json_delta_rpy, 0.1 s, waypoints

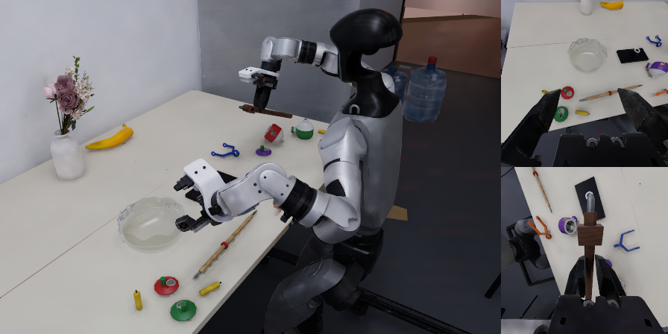R 340 -110 198, 2 41 -91, 94 -31 -11, 13. L 194 365 192, 75 -18 -64, -18 -98 6, 86. Camera -264 889 718, 46 -72 -52, -84 -54 0

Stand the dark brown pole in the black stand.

{"right": {"position": {"x": 31.0, "y": 55.8, "z": 56.3}, "rotation": {"roll": 18.2, "pitch": -11.8, "yaw": -10.4}, "grip": 0.00}, "left": {"position": {"x": -0.1, "y": 0.2, "z": -0.4}, "rotation": {"roll": -0.1, "pitch": -0.1, "yaw": 0.0}}}
